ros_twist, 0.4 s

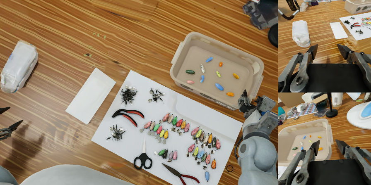R 523 -275 100, 78 3 -63, -10 -98 -17, 56. L 178 471 136, 73 -30 -61, -38 -92 0, 64. Camera 112 4 1196, 25 9 -96, 33 -94 0

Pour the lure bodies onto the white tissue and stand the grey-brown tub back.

right_twist: {linear: {x: 0.018, y: 0.000, z: -0.032}, angular: {x: 0.00, y: 0.00, z: 0.00}}
right_gripper: {position: 0.055}
left_twist: {linear: {x: 0.000, y: 0.000, z: 0.000}, angular: {x: 0.00, y: 0.00, z: 0.00}}
left_gripper: {position: 0.065}
